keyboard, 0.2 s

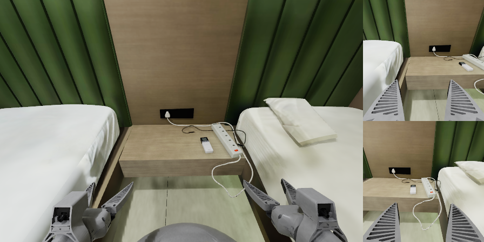R 281 447 299, -1 37 93, 100 -2 2, 119. L -231 455 293, 0 37 93, 100 0 0, 119. Base. Camera 690, 0 55 84, 100 0 0

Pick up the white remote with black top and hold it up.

L> x1 B 10 0 0.0
